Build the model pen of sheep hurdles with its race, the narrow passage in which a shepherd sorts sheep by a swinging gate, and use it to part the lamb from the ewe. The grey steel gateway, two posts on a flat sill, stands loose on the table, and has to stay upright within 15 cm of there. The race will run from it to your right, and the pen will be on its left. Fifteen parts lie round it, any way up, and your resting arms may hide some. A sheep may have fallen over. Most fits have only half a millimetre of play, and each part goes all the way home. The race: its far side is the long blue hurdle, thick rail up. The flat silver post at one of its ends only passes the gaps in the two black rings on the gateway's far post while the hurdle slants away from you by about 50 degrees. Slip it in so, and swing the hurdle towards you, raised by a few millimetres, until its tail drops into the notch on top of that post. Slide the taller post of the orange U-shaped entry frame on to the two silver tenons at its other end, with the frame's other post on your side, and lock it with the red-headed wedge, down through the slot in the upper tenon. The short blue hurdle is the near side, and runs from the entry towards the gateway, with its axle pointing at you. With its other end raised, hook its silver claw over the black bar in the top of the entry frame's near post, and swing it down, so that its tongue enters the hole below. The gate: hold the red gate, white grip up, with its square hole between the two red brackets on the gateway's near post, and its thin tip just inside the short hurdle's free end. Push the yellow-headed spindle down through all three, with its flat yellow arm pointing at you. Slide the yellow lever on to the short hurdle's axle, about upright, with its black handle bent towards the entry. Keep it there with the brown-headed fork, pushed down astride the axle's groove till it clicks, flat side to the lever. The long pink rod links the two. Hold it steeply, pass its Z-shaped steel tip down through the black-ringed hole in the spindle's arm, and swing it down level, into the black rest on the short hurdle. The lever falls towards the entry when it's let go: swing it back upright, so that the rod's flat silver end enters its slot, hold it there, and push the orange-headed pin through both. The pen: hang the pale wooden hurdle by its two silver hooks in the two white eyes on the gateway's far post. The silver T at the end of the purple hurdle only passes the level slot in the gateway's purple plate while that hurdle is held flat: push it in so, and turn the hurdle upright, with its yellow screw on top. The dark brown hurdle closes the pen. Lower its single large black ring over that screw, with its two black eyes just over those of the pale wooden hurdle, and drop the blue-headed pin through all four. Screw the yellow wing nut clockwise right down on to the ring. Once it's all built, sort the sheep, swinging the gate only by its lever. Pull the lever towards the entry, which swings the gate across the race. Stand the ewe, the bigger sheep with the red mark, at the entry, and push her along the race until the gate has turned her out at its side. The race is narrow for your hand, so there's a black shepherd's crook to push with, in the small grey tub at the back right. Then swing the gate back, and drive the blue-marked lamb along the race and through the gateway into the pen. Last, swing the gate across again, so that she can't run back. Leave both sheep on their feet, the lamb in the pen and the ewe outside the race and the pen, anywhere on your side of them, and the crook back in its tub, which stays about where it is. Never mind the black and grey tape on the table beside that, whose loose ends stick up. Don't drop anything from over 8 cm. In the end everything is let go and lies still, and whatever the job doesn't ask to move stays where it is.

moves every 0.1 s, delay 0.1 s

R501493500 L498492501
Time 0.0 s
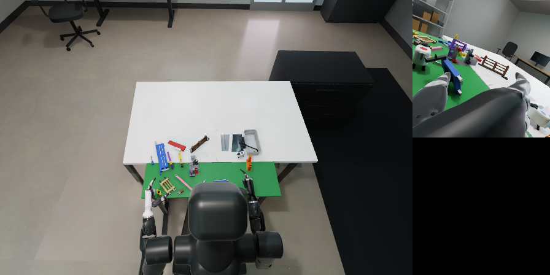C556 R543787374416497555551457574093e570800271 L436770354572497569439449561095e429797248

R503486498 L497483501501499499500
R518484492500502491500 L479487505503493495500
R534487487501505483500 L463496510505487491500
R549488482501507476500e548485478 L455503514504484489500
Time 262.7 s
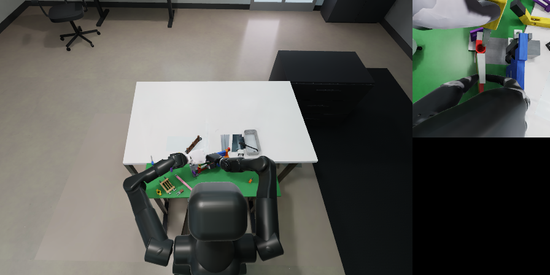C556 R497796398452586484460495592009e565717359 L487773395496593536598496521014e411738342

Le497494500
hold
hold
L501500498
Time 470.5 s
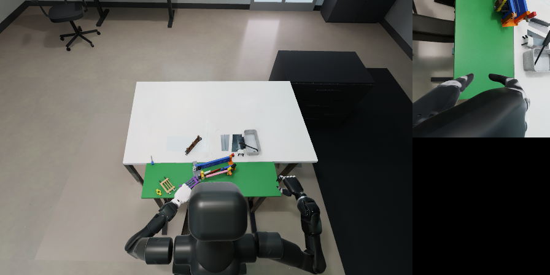C556 R595767357456582536498459591023e620770266 L469801354496593537573477565013e410791283

L502501499
L502500499
L502499499
L502498500
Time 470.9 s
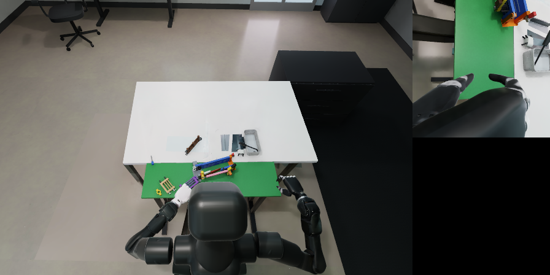C556 R595767357456582536498459591023e620770266 L469801354496593538573477565013e410791283

L502498500
L502500501
L501501501
L502501501
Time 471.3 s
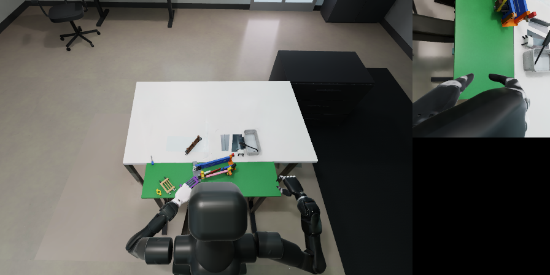C556 R595767357456582536498459591023e620770266 L470801355496593537573477565013e411791284

L502501501
L502501501
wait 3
L500498500495499495492
L499496500490498491492
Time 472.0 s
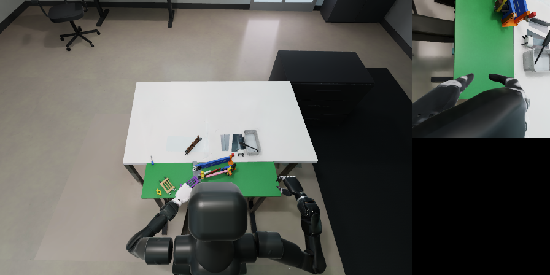C556 R595767357456582536498459591023e620770266 L470801355496593537573477565013e411792284

L498493502488498490492
L498493503489499490492
L498494503490499491492
L497494503490499492492
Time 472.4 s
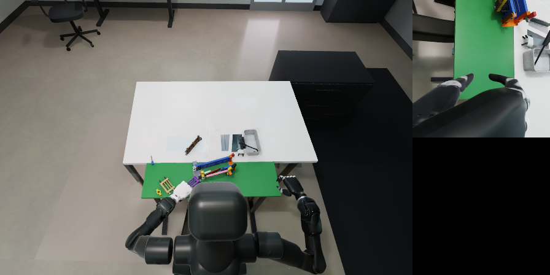C556 R595767357456582536498459591023e620770266 L471799355512597521567477570013e409790288

L497494502490499492492
L497494503491500492492
L497495503491500492492
L497495503491499492492
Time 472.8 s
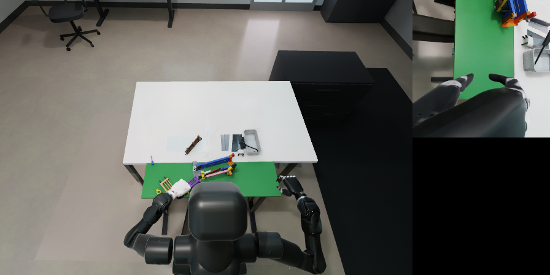C556 R595767357456582536498459591023e620770266 L470798355524597508564478574013e408788291

L497495503491499492492
L496495503491499492492e492492507
L497495503491500492492e491491507
L496496502491500493492
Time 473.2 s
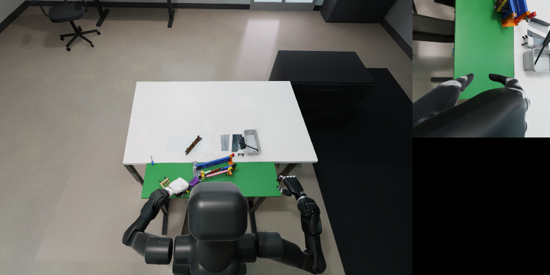C556 R595767357456582536498459591023e620770266 L470796356534594497561480576013e406786293

L496496503491500493492
L496496503491500492492
L497496503491500492492
L497496503491500493492
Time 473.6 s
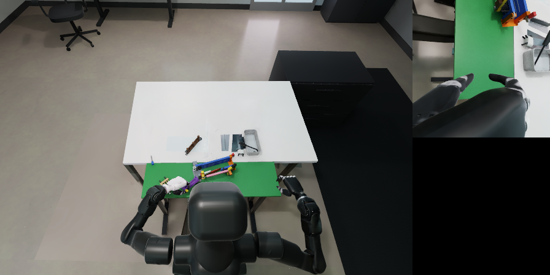C556 R595767357456582536498459591023e620770266 L469795357546587484559484579013e404784295

L497496503491500492492
L497496504491500492492e494494505
L497497503491499492492e494493505
L496497503491500493492
